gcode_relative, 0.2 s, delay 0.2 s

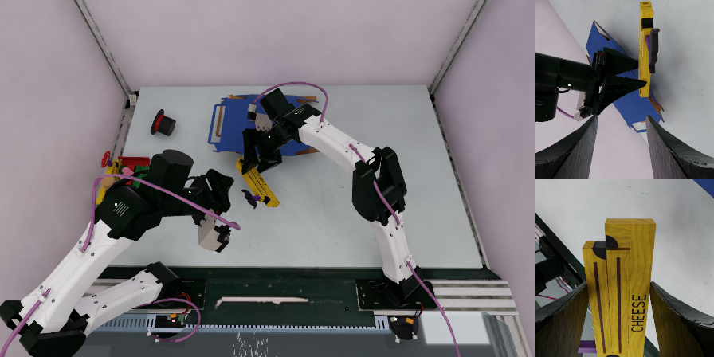R 328 81 132, -2 68 -74, 36 -68 -64, 55. L 191 129 266, 32 -68 -66, -32 58 -75, 45. Camera -163 11 941, 49 3 -87, 0 -100 -3

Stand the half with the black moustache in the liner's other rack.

T1 G91 G1 X-0.6 Y0.4 Z8.8 A1.1 B-0.5 C0.1 S13.8
T2 G91 G1 X0.0 Y0.0 Z0.0 A0.0 B0.0 C0.0 S46.5
